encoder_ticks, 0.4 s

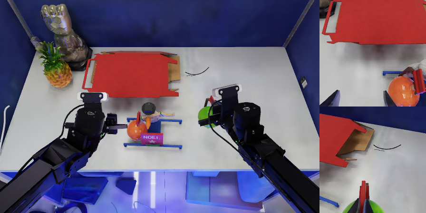R joints 14 72 45 2 1 0, 398 -210 196, 88 19 -44, 22 -98 1, 4. L joints -34 77 62 -22 -23 -16, 372 142 211, 80 -9 -59, -11 -99 1, 43. Camera 4 -4 846, 52 -4 -85, -7 -100 0
2209,2863,2564,2075,2060,2052,4,1662,2928,2757,1798,1786,1865,43

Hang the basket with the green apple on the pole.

2434,2891,2639,1989,2384,2220,0,1662,2928,2757,1798,1786,1865,44
